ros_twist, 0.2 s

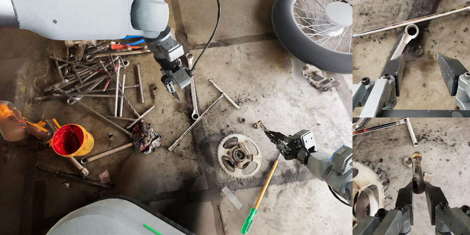R 466 -178 85, 41 61 -68, 84 -55 0, 15. L 442 163 126, -13 -41 -90, -88 47 -9, 41. Camera 192 64 704, 27 14 -95, 45 -89 0

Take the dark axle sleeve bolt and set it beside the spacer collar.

right_twist: {linear: {x: 0.040, y: -0.118, z: -0.054}, angular: {x: 0.00, y: 0.00, z: -0.46}}
right_gripper: {position: 0.000}
left_twist: {linear: {x: 0.018, y: 0.106, z: -0.033}, angular: {x: 0.21, y: -0.14, z: -0.38}}
left_gripper: {position: 0.042}
